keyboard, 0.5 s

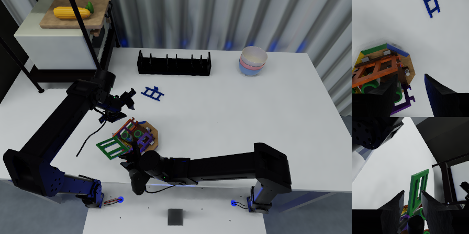R -181 688 279, -86 37 36, -12 -81 57, 25. L -179 659 468, 36 88 33, 76 -48 45, 40. Camera 853, 1 83 56, 100 -1 0

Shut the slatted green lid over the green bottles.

R> a27 f8 w9 x2 L> x1
